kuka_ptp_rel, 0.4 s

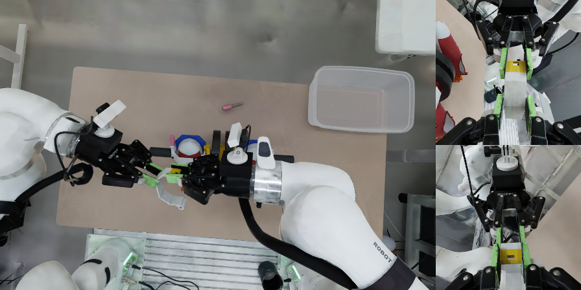R joints 85 -13 -44 -126 95 136 -64, 403 101 340, 0 99 -17, 60 -13 -79, 27. L joints -51 -12 47 -126 -65 82 70, 390 147 322, -41 -90 -15, -60 14 79, 26. Camera 448 11 819, 5 0 -100, 8 -100 0

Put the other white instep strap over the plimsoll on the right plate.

R: PTP_REL {A1 0.02, A2 0.00, A3 -0.05, A4 0.01, A5 0.00, A6 0.00, A7 0.00}
R: GRIP(39.9)
L: PTP_REL {A1 0.05, A2 0.24, A3 0.01, A4 0.19, A5 -0.11, A6 -0.23, A7 0.06}
L: GRIP(0.2)
